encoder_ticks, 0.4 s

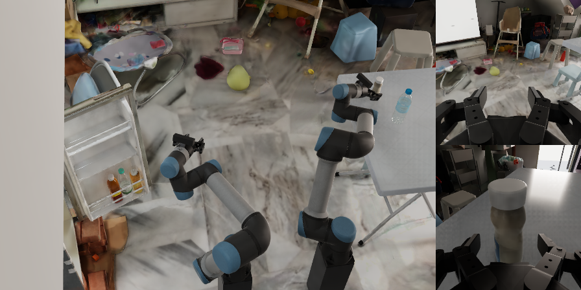R joints -207 -58 83 -173 -128 22, 704 -628 814, 32 -85 -41, -94 -34 -3, 78. L joints -156 -114 119 -151 -139 27, 392 369 977, 81 -46 -37, -50 -87 0, 57. Camera -1178 539 2800, 64 -11 -76, -17 -98 0
-307,1385,2987,85,593,2303,78,272,746,3401,336,471,2356,57

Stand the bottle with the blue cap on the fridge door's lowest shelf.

-299,1371,2997,92,586,2309,85,272,746,3401,336,471,2356,58
